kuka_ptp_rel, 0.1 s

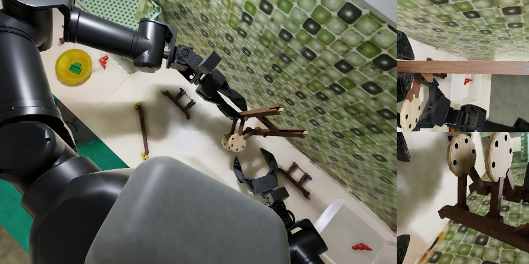R joints 135 -117 -72 -104 -40 -29 -7, 322 -64 64, 47 81 -34, 87 -50 0, 92. L joints 105 113 72 -111 59 -12 -29, 371 39 207, 8 -94 -33, -99 -10 3, 16. Camera 160 37 851, 11 10 -99, 67 -74 0

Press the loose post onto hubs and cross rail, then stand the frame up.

L: PTP_REL {A1 5.20, A2 3.31, A3 0.07, A4 7.38, A5 0.52, A6 -9.69, A7 -1.64}
L: GRIP(0.0)
